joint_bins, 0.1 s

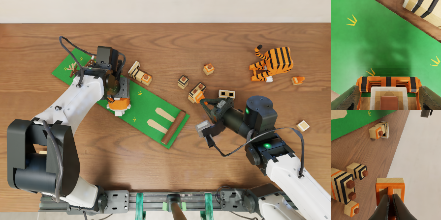R joints 17 63 26 9 -27 -106, 296 -92 184, 64 64 -42, 26 33 91, 5. L joints -9 103 68 -36 -2 -6, 387 204 83, 31 0 -95, -2 -100 0, 59. Camera 65 33 784, 33 -1 -95, -1 -100 0

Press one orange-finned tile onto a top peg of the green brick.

128 128 128 128 128 128 0 128 124 130 123 128 128 165
